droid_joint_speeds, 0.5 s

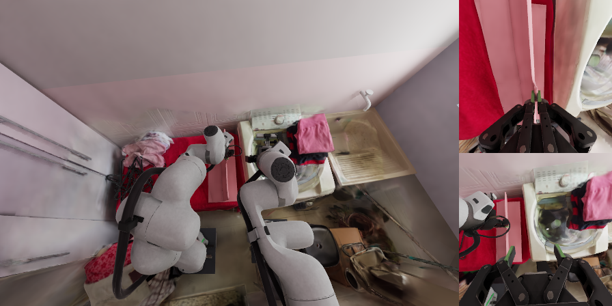R joints 4 -63 10 -161 5 127 10, 353 -191 390, 49 -5 -87, -9 -100 1, 91. L joints -16 5 -4 -133 -16 142 -9, 468 -32 155, 0 -19 -98, -6 -98 19, 9. Camera 61 -8 1119, 41 -5 -91, -11 -99 0

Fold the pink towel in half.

[0.00, 0.00, 0.00, 0.00, 0.00, 0.00, 0.00, 0.00, -0.01, 0.24, -0.09, 0.01, -0.17, 0.25, 0.07, 1.00]
